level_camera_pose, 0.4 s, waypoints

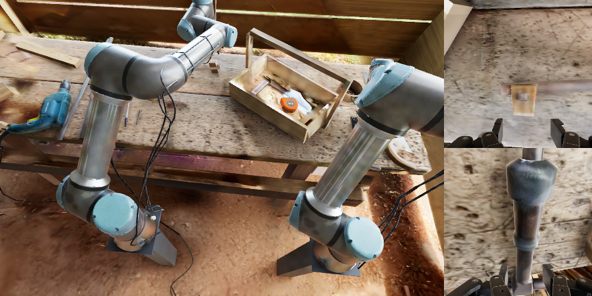R 628 910 580, 2 80 -60, 98 -14 -16, 47. L -33 838 1029, 10 97 20, -99 8 9, 62. Camera 963, 2 86 50, 100 -2 0
R657727395502580440598486484047 L492709507510597520401508509062

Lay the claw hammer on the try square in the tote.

R658735395502580440598486484048
